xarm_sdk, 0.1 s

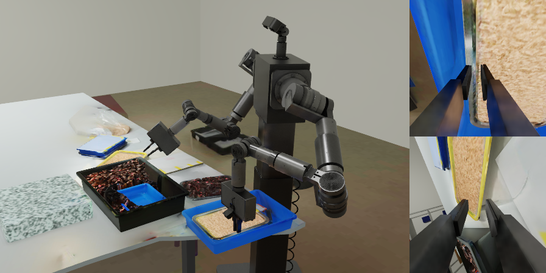R 605 -165 80, 74 -13 -66, -65 15 -75, 23. L 275 522 50, -1 0 -100, 40 -92 0, 12. Camera 528 1773 863, -10 -93 -34, -99 11 0
right.set_servo_cartesian([604.6, -165.2, 79.8, -131.5, 1.6, -101.2])
right.set_gripper_position(240)
left.set_servo_cartesian([274.7, 522.5, 50.1, 179.9, 0.5, 23.6])
left.set_gripper_position(124)

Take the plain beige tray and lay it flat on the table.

right.set_servo_cartesian([576.5, -159.1, 95.8, -129.4, 3.0, -88.4])
right.set_gripper_position(239)
left.set_servo_cartesian([286.3, 523.2, 89.3, 179.8, -0.1, 24.0])
left.set_gripper_position(0)
